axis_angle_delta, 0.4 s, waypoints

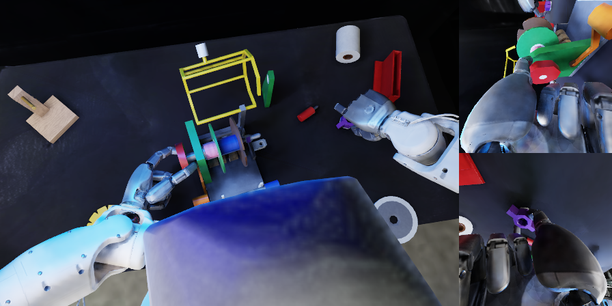R 429 -317 26, 26 -17 -95, -91 -38 -18, 34, tips -48 -73 202, -47 -119 202, -26 -75 100, -5 -78 94, 13 -85 83. L 345 113 117, 34 -90 -26, 59 42 -69, 69, tips -52 59 199, -54 142 200, -25 76 99, -4 78 94, 15 84 84. Camera 175 37 814, 25 -3 -97, -13 -99 0

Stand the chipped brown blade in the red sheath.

right position: 0.0 0.0 0.0; rotation: 0.36 -0.92 0.13 0.1; gripper: 5.6; thumb: -0.4 0.9 0.2; index: -0.4 -0.9 0.1
left gripper: 5.5; index: 0.0 0.0 0.0
